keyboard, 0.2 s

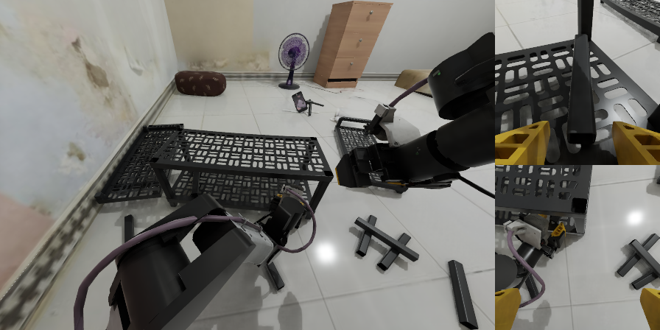R 250 225 228, -4 87 48, 100 2 4, 94. L 163 468 352, 42 32 85, 90 -1 -44, 47. Camera 547, 2 65 76, 100 -3 0

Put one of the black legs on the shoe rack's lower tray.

L> d1 f1 w4 x1
